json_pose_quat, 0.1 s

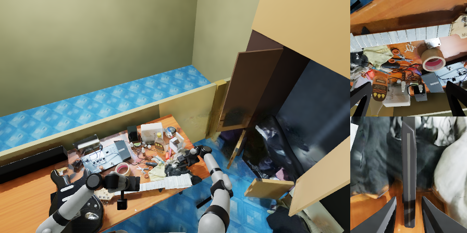R 542 -155 27, -12 24 -96, 91 41 -1, 30. L 308 187 259, 31 0 -95, 0 100 1, 89. Camera -72 -32 1179, 68 -3 -73, -3 -100 1
{"right": {"position": [0.542, -0.155, 0.027], "rotation": [0.117, -0.538, -0.832, -0.071], "gripper": 0.030}, "left": {"position": [0.308, 0.187, 0.259], "rotation": [0.159, 0.001, 0.987, 0.002], "gripper": 0.089}}

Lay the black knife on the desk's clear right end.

{"right": {"position": [0.541, -0.152, 0.024], "rotation": [0.118, -0.535, -0.834, -0.070], "gripper": 0.000}}
